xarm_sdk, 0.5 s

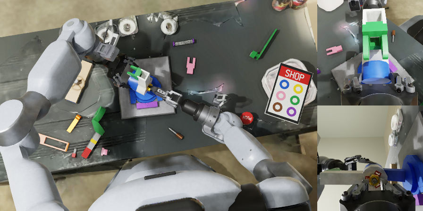R 403 -26 120, 60 80 0, 0 0 -100, 27. L 442 25 122, -35 -45 -82, -80 61 0, 64. Camera 118 1 1500, 16 -3 -99, -18 -98 0
right.set_servo_cartesian([402.5, -26.2, 120.3, -90.2, -0.1, -37.2])
right.set_gripper_position(253)
left.set_servo_cartesian([441.7, 25.3, 121.8, 179.7, -35.0, -127.1])
left.set_gripper_position(606)

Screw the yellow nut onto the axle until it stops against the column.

right.set_servo_cartesian([403.1, -26.1, 120.3, -90.1, 15.0, -37.3])
right.set_gripper_position(400)
left.set_gripper_position(210)
